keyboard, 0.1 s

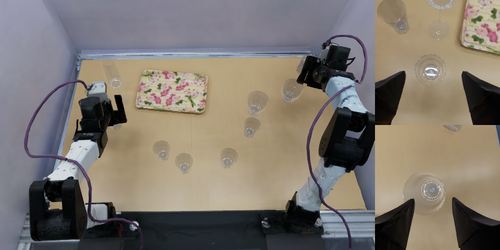R 449 828 665, 5 67 74, 97 15 -21, 54. L -291 836 533, -8 47 88, 99 -4 11, 83. Camera 972, -1 87 49, 100 1 0

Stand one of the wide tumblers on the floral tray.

R> d2 f3 w2 x9 L> a1 f6 w3 k1
